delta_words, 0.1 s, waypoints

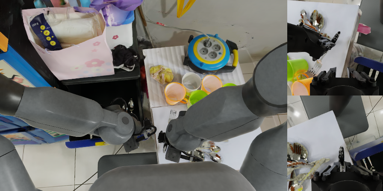R 92 914 152, -6 99 8, -97 -8 24, 13. L 22 873 193, 37 92 16, -85 40 -33, 30. Camera 976, 0 93 36, 100 0 0

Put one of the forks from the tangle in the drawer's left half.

R right 4 away 3 tipaway 2 ccw 14 tipright 2 close 13 L down 1 near 1 tipaway 0 open 2
